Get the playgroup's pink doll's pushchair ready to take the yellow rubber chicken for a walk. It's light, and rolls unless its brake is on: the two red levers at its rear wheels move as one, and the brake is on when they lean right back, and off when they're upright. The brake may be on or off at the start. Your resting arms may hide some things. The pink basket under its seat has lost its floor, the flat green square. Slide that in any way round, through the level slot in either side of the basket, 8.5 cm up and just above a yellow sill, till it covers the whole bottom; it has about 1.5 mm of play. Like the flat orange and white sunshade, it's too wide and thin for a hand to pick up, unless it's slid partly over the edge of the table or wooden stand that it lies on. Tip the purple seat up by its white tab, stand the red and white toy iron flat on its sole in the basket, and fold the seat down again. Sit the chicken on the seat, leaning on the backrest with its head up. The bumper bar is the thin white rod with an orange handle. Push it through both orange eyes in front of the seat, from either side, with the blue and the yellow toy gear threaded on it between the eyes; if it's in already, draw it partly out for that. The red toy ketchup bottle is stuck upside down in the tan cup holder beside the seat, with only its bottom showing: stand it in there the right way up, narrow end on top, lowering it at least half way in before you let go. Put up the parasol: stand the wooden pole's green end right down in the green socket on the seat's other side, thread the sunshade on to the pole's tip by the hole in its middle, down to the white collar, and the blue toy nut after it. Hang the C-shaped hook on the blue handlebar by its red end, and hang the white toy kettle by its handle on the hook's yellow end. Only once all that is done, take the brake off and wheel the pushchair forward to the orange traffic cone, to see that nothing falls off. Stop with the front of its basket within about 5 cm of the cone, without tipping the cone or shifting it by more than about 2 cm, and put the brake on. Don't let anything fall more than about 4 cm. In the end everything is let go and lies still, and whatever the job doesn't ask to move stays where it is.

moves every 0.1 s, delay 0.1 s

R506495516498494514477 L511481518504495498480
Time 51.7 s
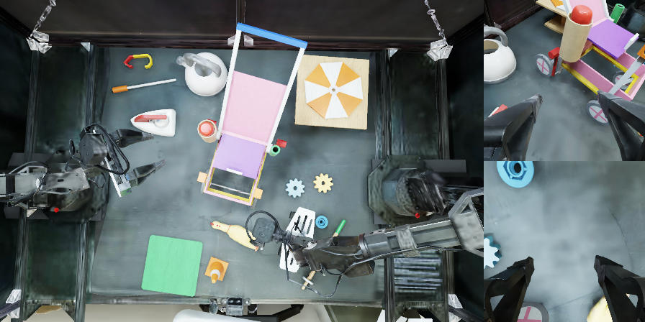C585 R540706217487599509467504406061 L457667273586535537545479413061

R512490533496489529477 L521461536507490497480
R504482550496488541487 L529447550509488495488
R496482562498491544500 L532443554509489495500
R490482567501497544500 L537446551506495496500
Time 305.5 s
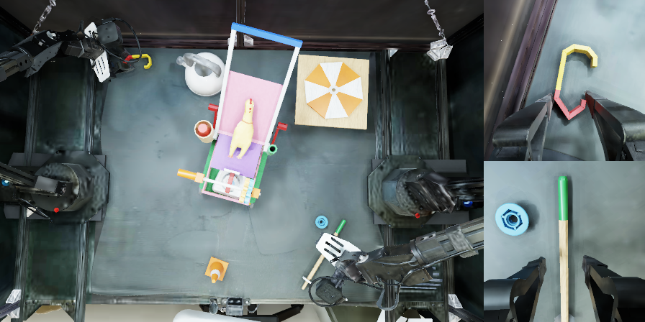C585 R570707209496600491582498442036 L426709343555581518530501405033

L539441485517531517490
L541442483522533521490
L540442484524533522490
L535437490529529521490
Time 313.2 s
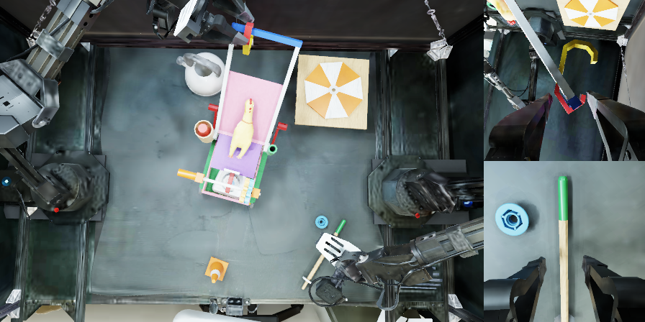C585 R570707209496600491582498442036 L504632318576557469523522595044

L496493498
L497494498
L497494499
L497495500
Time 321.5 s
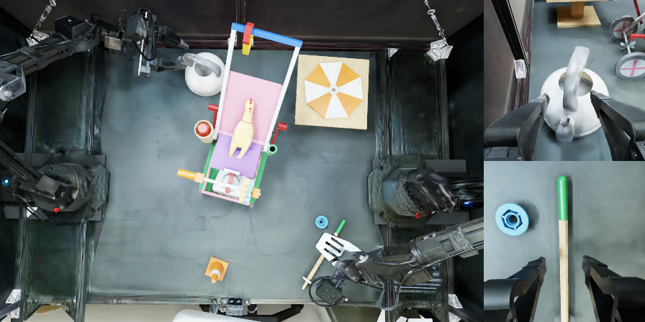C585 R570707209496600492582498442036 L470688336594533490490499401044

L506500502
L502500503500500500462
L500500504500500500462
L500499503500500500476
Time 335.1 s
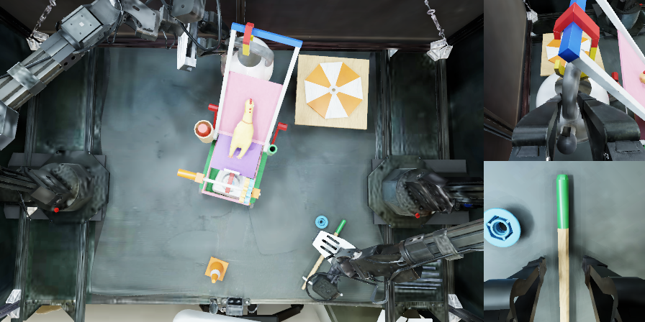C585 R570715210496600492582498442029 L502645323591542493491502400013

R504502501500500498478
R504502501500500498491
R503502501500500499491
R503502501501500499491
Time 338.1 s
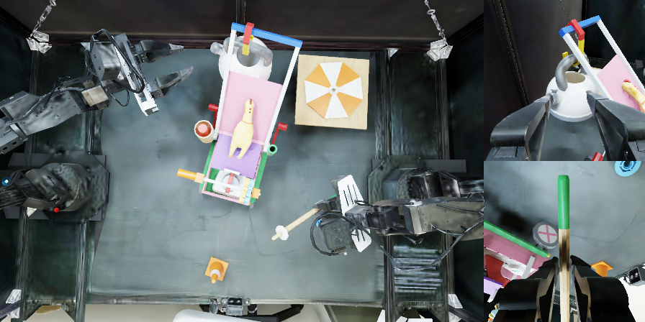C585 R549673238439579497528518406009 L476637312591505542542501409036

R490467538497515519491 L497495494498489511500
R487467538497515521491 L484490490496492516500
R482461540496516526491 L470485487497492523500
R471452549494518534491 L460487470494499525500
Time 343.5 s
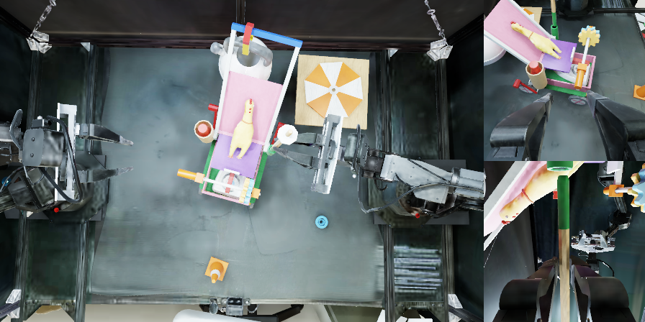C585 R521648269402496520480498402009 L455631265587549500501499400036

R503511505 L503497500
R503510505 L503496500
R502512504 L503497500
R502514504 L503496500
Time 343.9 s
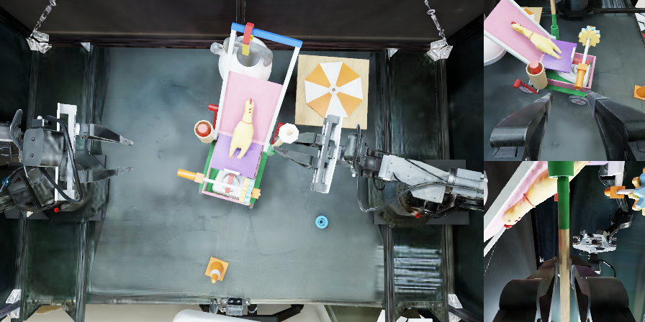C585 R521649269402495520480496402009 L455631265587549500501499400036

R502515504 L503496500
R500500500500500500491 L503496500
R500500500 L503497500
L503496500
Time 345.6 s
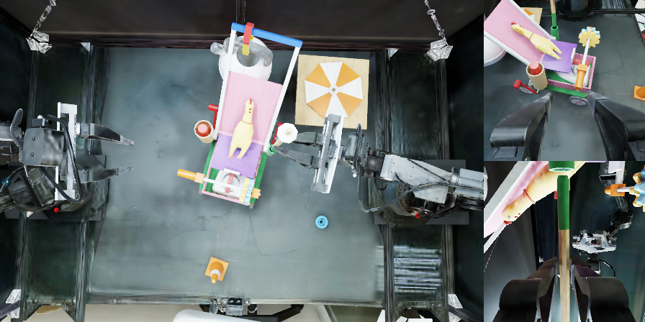C585 R521648269402496520480497402009 L456631265587549500501499400036

R500498501 L501498500
R501498501 L501498500
R500498501 L501498500
R501497501 L501498499
R501497501 L502498499
R501497501 L502498500
R501497501 L501498500
R500498501 L501497500
R500498501 L501497500
R500498501 L501498500
R501498501 L502497500
R501497501 L502497500
R501498501 L501498500
R500498501 L501498500
R500498501 L501498500
R500498501 L501498500
L502497501
L501498500
R500498501 L502497500
R500498501 L501498500
R501501501 L501498500
R502503502499500500491 L502498500
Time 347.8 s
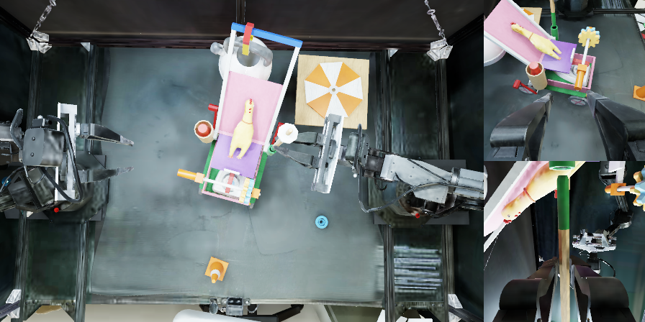C585 R521647269402495520480498402009 L456631265587549500501499400036

R502506502 L501498500
R502509502 L501497500
R502513503 L501497500
R502514502 L502497500
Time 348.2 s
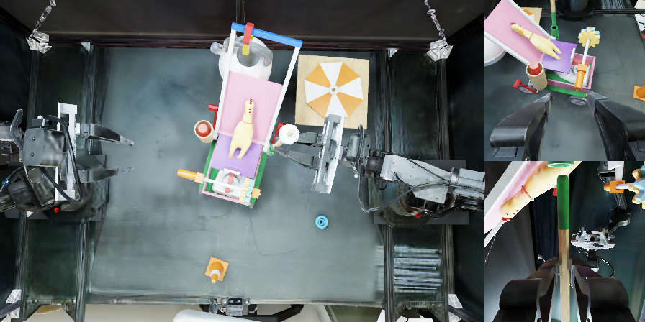C585 R521647269402494520481498402009 L456631265587549500501499400036

R502513503 L501498500
R501513503 L502497500
R501514503 L502497500
R502515503 L501498500
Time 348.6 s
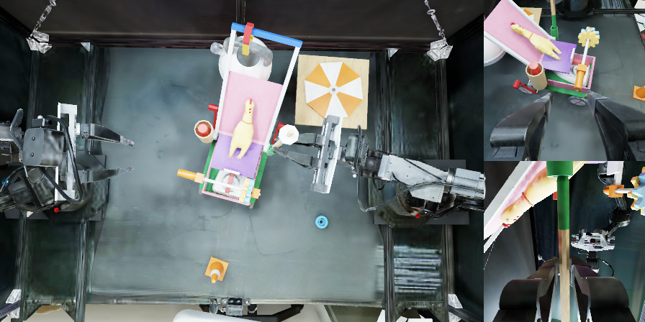C585 R521649269402493520481497402009 L456631265587549500501499400036

R502516502 L502498501
R500500500500500500491 L502497500
L502497500
L501498500
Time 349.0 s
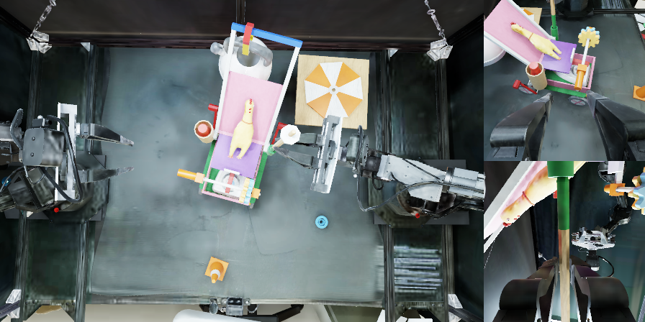C585 R521649269402491520481497402009 L456631265587549500501499400036

R500502501 L501498500
L502497500
R500494502 L501498500
R500487504 L501498500
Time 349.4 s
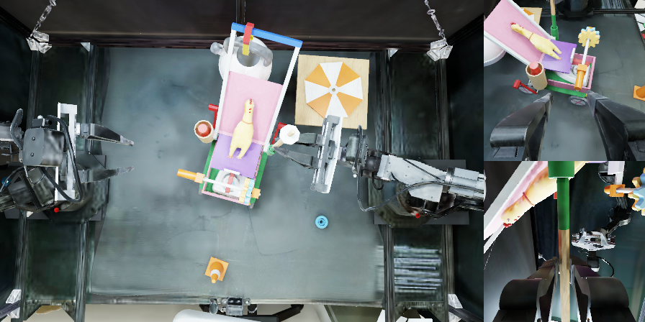C585 R521649269402492520481497402009 L456631265587549500501499400036

R500488504 L502497500
R500492504 L502498500
R501498502499501499491 L501498500
R501501501 L501497500
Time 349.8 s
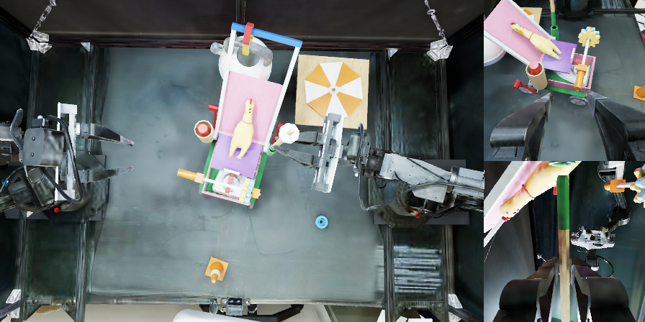C585 R521647269402493519481498402009 L456631265587549500501499400036

L501497500
L502498500
L501498500
L501498500
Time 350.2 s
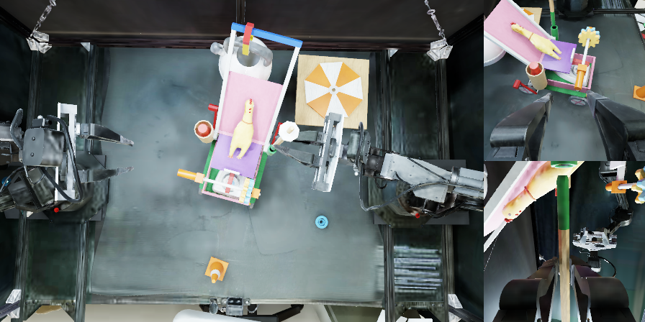C585 R521647270402494520480497402009 L456631265587549500501499400036

L501498500
L501498500
L502497500
L501498500
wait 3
R500502499
R499504497500499499491
R499505496
R499509497
R500510499
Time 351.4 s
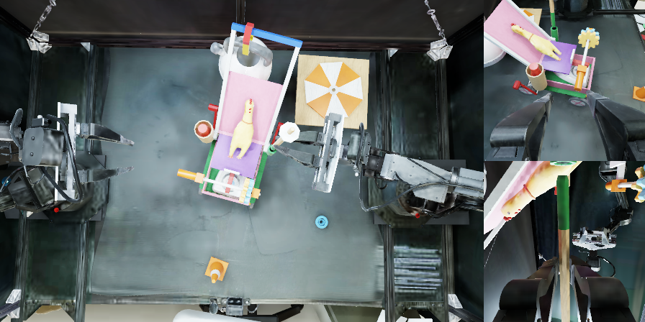C585 R521647269402493520480497402009 L456630265587549500501499400036

R500513499
R501514500
R500514500
R500514500
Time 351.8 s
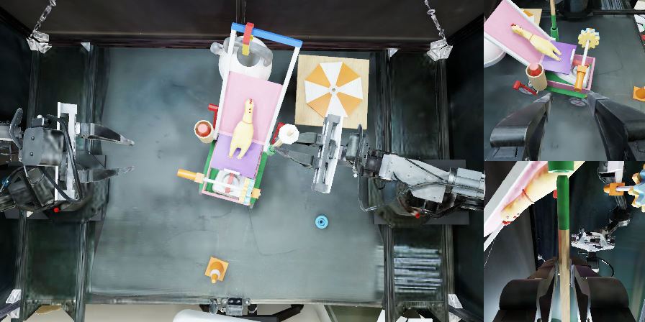C585 R521648269402493519481497402009 L456630265587549500501499400036

R500514500
R501515501
R501517500
R501518501499501497491
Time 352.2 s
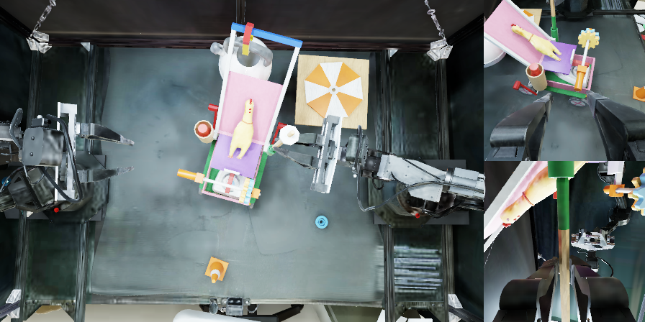C585 R521649269402492519481497402009 L456630265587549500501499400036

R500500500500500500491
R500500500
hold
R500502501
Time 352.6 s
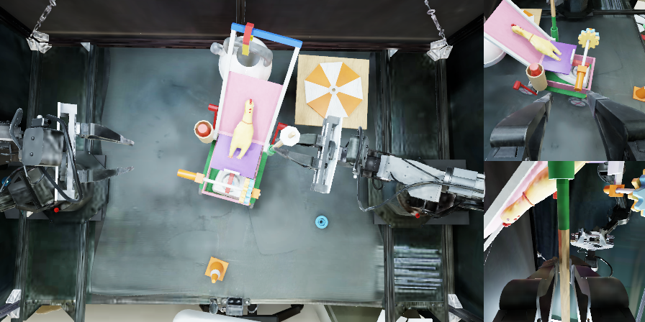C585 R521649269402491519481498402009 L456630265587549500501499400036

R500502502
R500501502
hold
R500501502
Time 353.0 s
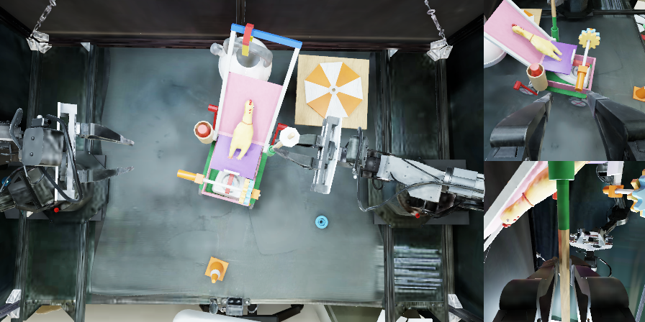C585 R521650268402491519482498402009 L456630265587549500501499400036

R500501502
R500500502
R500502502
R500505503
R500507502
R501511503
R501512503
R501514503498501498491
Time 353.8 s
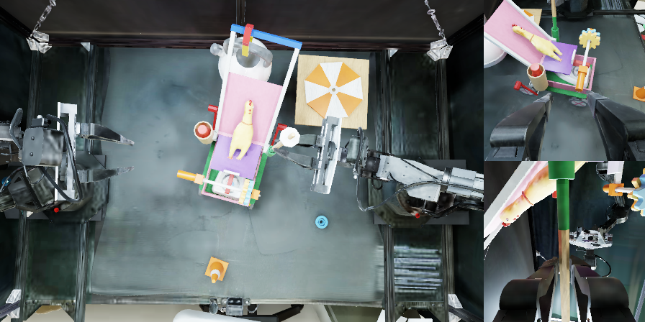C585 R521650268402489518482498402009 L456630265587549500501499400036

R500515503499501497491
R501517503499501496491
R501520503498501496491
R501518503499501497491
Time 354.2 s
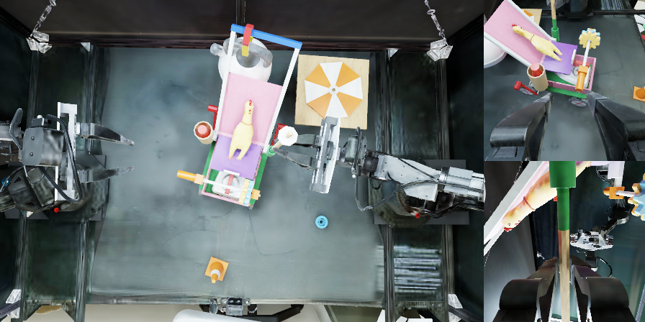C585 R521652269402490519482497402009 L456630265587549500501499400036

R501516503499501497491
R502514503499501497491
R502514503
R502514502
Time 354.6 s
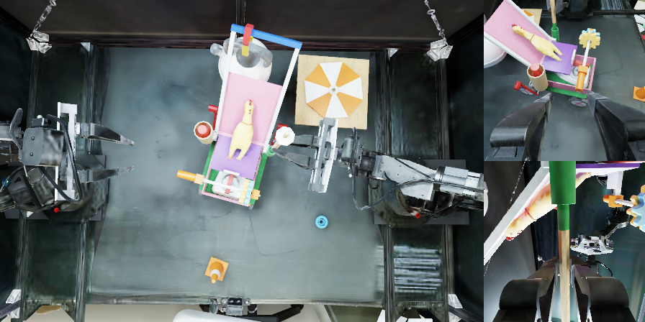C585 R521654269402491519481496402009 L456630265587549500501499400036

R502515502
R502516503499501497491
R502516503499501497491
R502515502
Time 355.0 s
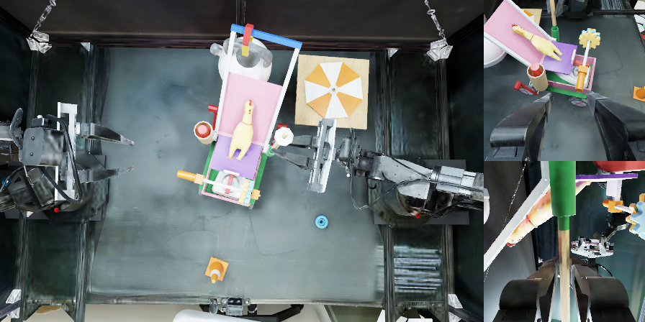C585 R521657269402492519481496402009 L456630265587549500501499400036

R503514503
R503512502
R502510502
R502507502
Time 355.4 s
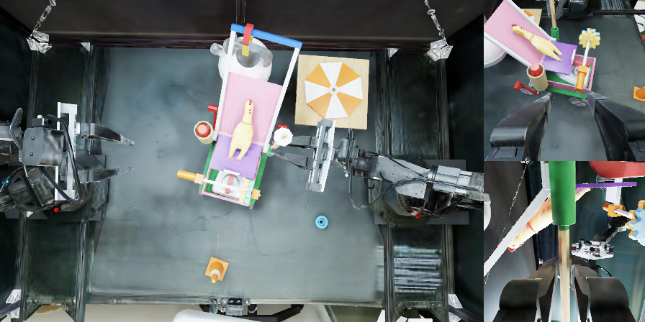C585 R521658269402492519481496402009 L456630265587549500501499400036

R501505501
R501505501
R501504501
R501506500
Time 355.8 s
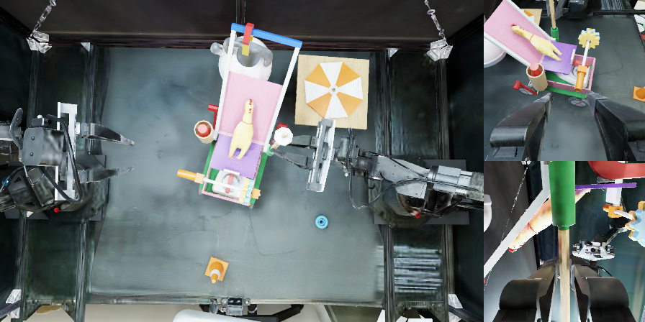C585 R521659269402493520481496402009 L456630265587549500501499400036

R501504501
R501505501
R501504501
R501505501
R501504500
R501504500
R501505501
R501504501
R501504501
R501504500
R501504500
R501504501
R501504501
R501504501
R500504500
R501505500
R501504501
R501504501
R501504501
R501503500
R501503500
R501504501
R501505501500500499525
R501505501500500499525
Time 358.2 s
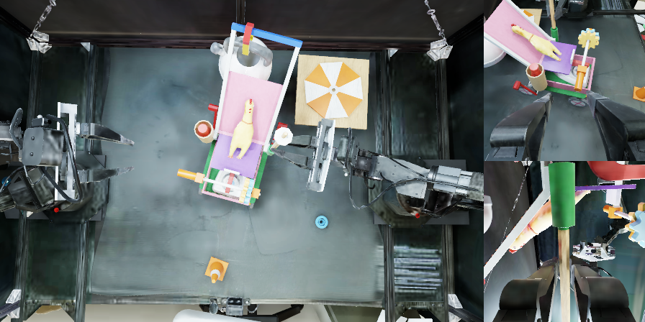C585 R521659269402493520480496402011 L456630265587549500501499400036

R501504501500500500520
R501504501
R501504501
R502506502
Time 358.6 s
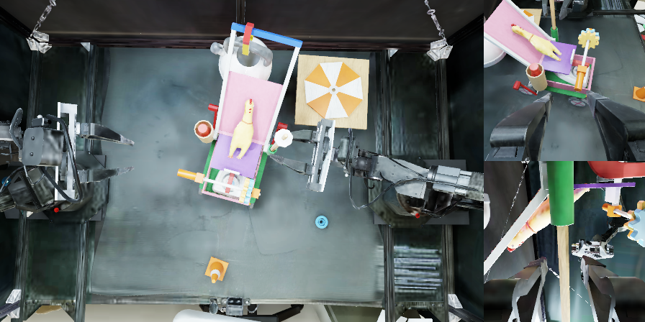C585 R521658269402492519481496402033 L456630265587549500501499400036

R501506501
R515506500499501498500
R530506500498503499500
R537511515486509499500
R538516531475515500500
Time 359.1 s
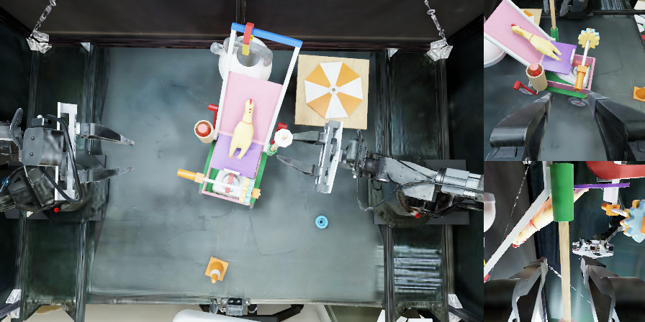C585 R526659269403493521479494402033 L456630265587549500501499400036

R533518544468520500506
R528517548467522501506
R525520547465522500500
R523521546465522500500
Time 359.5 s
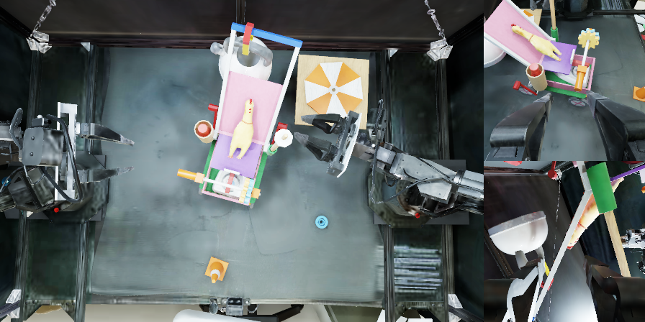C585 R536662281410503544459459419039 L456630265587549500501499400036

R519520544466521496500
R515519541466520492500
R510515532465515486500
R506510524465511484500
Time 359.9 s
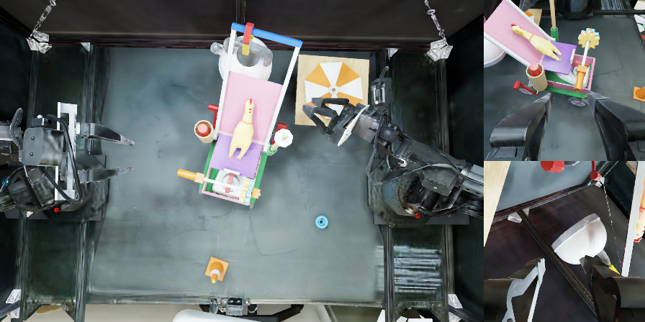C585 R542667295424530558439435455039 L456630265587549500501499400036

R506507516464512485500
R507507512465515487500
R507507510468519491500
R507507510470523495500
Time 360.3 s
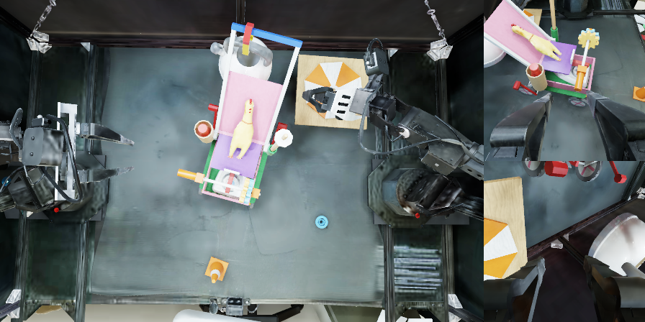C585 R543669299441565548425434497039 L456630265587549500501499400036

R506508511472527498500
R504509511474529499500
R502510512477530500500
R502511512478531499500
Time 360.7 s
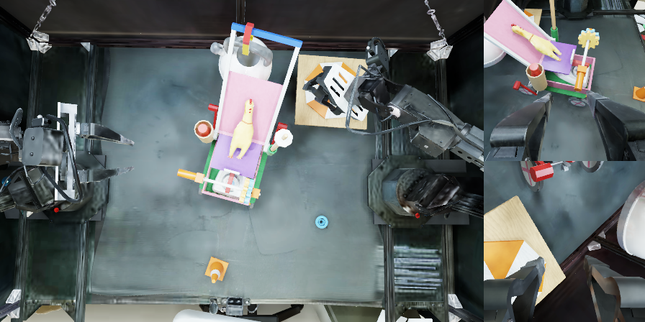C585 R543671302457581539432442545039 L456630265587549500501499400036

R500511512479532498500
R501512513479532497500
R500512514479532495500
R499511514479532494500
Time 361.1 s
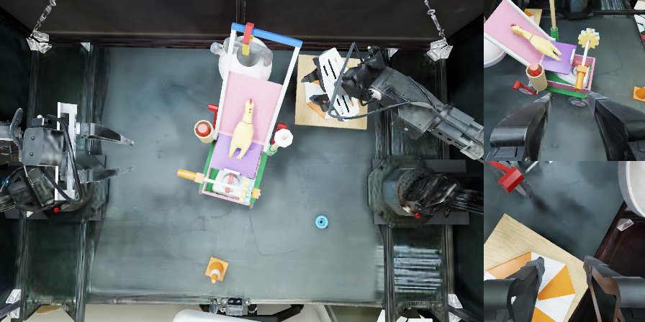C585 R541674307473591530458461582039 L456630265587549500501499400036

R501511515480532490500
R502511514480532487500
R504517512481529485500
R505521510481527485500
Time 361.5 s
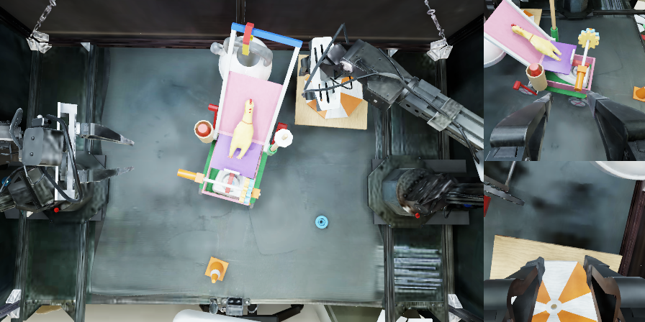C585 R540679313493599512492487599039 L456630265587549500501499400036

R507523506488517489500
R508523502493507493500
R507513500498502497500
R506506500
